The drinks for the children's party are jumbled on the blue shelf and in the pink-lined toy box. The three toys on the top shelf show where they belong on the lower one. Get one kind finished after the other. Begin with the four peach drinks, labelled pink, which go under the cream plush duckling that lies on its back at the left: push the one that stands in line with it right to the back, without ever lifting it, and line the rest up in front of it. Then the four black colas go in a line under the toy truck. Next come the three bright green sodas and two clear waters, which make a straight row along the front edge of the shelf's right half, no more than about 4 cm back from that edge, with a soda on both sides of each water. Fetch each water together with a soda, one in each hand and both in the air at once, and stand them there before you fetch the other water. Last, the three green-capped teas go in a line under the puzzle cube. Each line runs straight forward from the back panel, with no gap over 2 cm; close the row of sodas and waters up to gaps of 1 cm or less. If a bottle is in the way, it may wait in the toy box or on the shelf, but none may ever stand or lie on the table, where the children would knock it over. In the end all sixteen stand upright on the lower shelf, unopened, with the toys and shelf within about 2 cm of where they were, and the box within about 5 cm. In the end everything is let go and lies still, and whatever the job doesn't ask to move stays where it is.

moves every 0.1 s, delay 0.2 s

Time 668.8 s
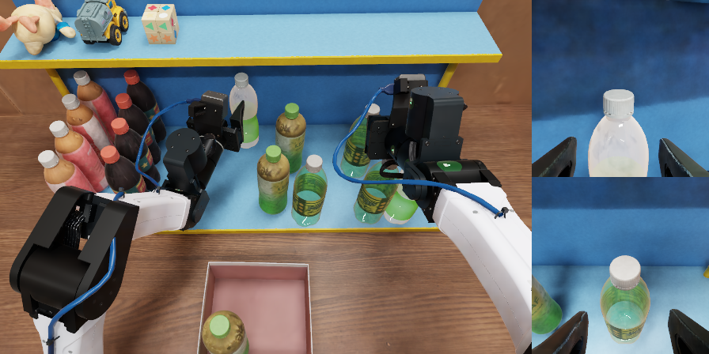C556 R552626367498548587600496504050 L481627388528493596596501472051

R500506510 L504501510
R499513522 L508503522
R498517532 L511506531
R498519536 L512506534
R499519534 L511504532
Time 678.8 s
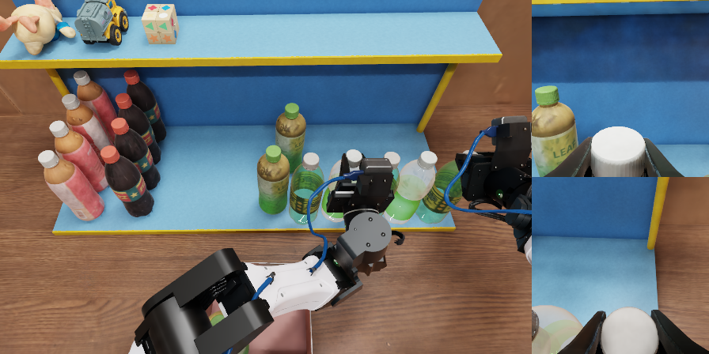C556 R589634352493549587599496510031 L538626351496493600600503504031

L500514500498500504500
L502530501496500507500
L503533502496500508500
R502501495 L504533495496501508500
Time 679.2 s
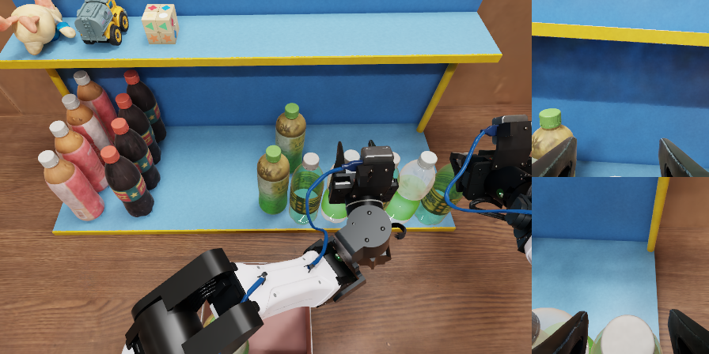C556 R589633352493548587599496510050 L537616351495488599600495504050

R504500490 L505533488496501507500
R505493480 L503526477497501506500
R504488471 L502517466498501504500
R501485461503503499500 L493508466496503503500
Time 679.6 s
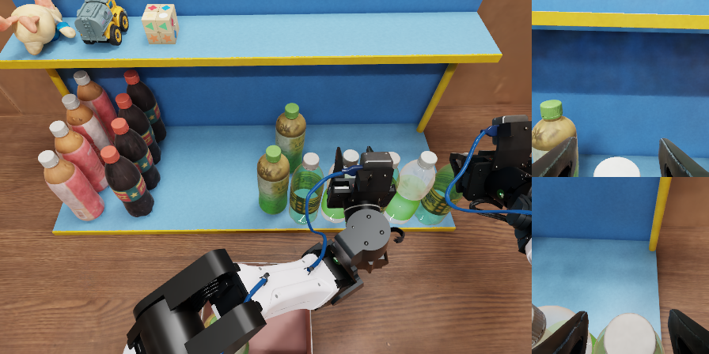C556 R588632350492549587599497510050 L538621349497490599600499503050

R495486456505504499500 L481495472495505502500
R485496449506506501500 L462477486493508498500
R480503446507508503500 L452467495492513493500
R480508450506510504500 L445469504491519491500
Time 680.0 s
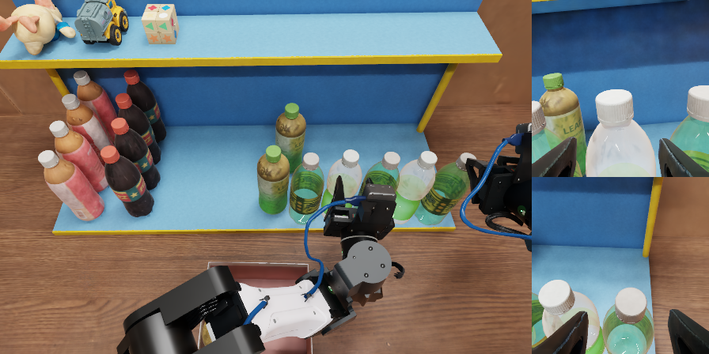C556 R587620337497540592600492506050 L535627339503499600599512497050

R483508457506510505500 L443476510490523491500
R490512467504510505500 L448490509493526493500
R494519474501509506500 L456500505497529493500
R499521482498508506500 L466514499502528494500
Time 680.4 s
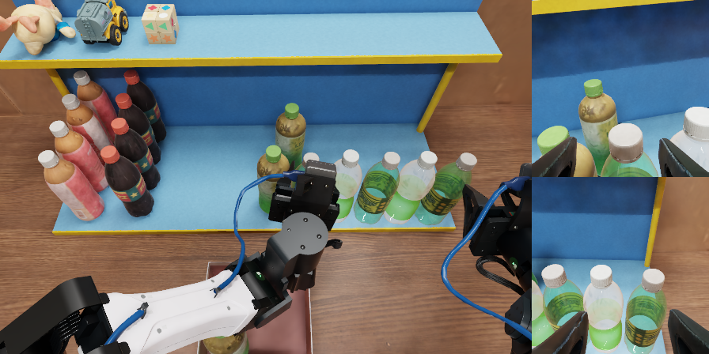C556 R577614321503525597600491500050 L512618343518508598598507482050

R503524489496507506500 L472521495506527494500
R507524495495506505500 L482524491508523495500
R508525498494506504500 L488525491507519497500
R508526499494505504500 L497528492504515500500
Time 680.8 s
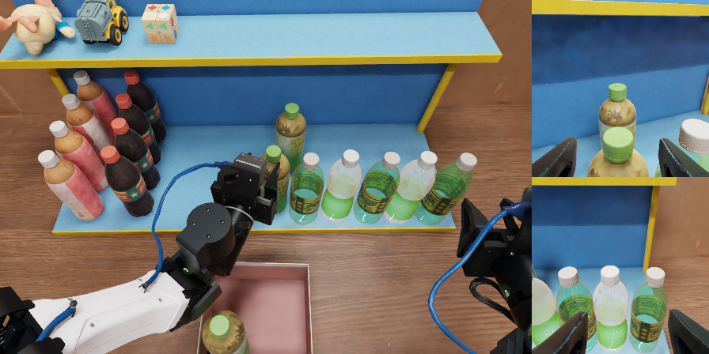C556 R575612316506521598600493495050 L496619344537496593593499463050

R508526500494504504500 L499528493501511502500
R507525500494503504500 L501519494499507502500
R507524500494503504500 L501513496499504502500
R506519501495503503500 L501509497499503502500
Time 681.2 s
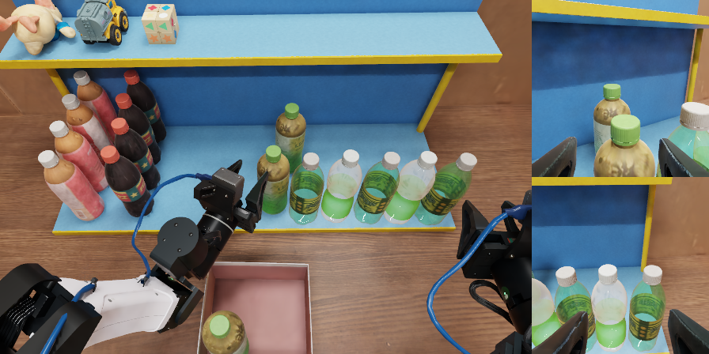C556 R576614316507522597600494494050 L494624342547491588588500453050

R504513501496502502500 L499509498
R503508500498502501500 L498509498
R502503500 L498509499
L499508499
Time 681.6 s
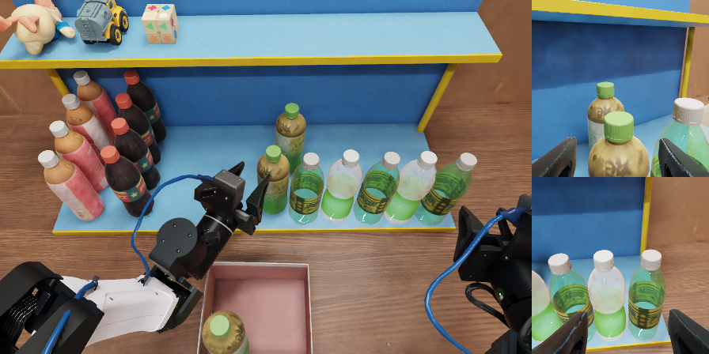C556 R577618316509526596600496492050 L495625342549491587587501451050

L499505499
L499502500
hold
hold
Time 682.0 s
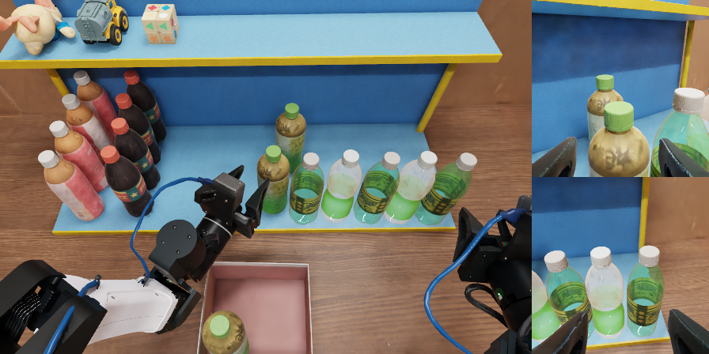C556 R577619316509527596600496491050 L495627342550493586587501450050

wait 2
L503501504
L506501509
L513501520
L520495531
L522493535502499498500
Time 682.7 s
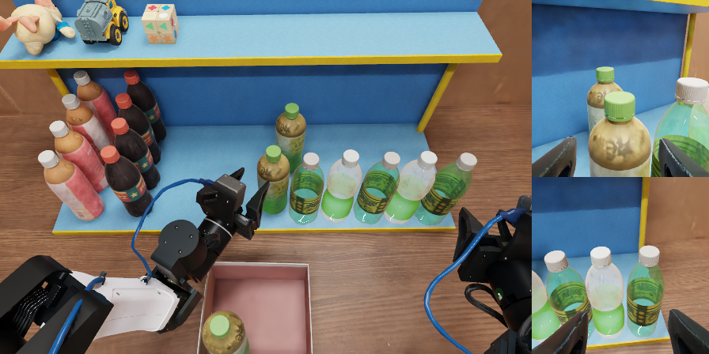C556 R577619316509527596600496491050 L496630344550495587587501450050

L521495534
L516495526
L512493519
L507493511
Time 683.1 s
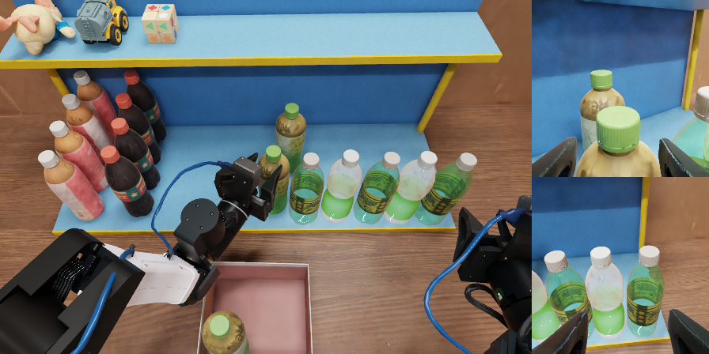C556 R577619316509527596600496491050 L502631354550494587587501450050

L505492508
L503492506
L503492506
L503492505
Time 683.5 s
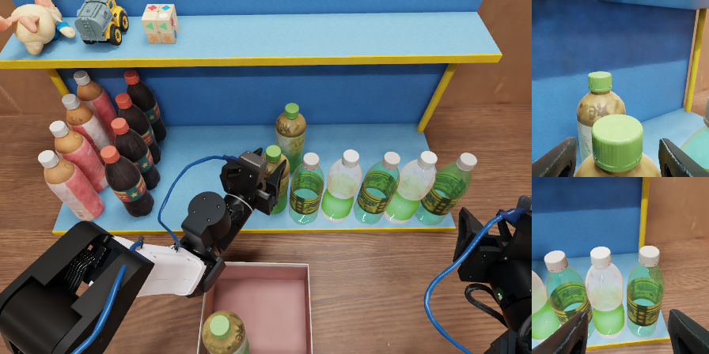C556 R577619316509526596600496491050 L503631355550494587587501450050

L503492505
L502494504
L502497502
L501499501
hold
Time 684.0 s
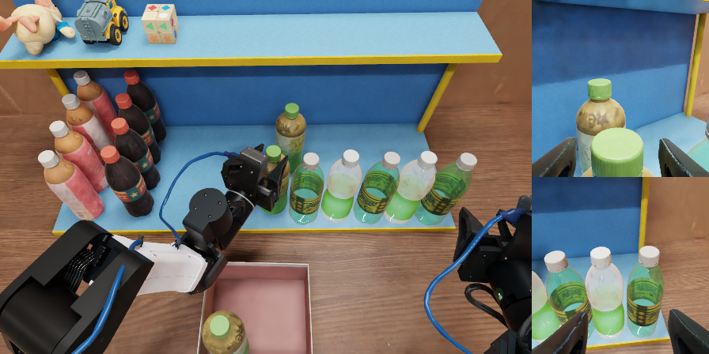C556 R577619316509526596600496491050 L504629356550493586587501450050

hold
hold
hold
L500500500500500500460
L500500500500500500460
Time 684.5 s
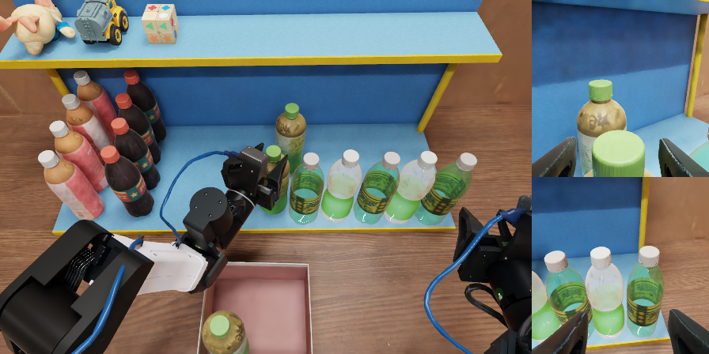C556 R577619316509526596600496491050 L503629357549493587587501451050

L500500500500500500470
L500500500500500500473
L500500500500500500473
L500500500500500500473
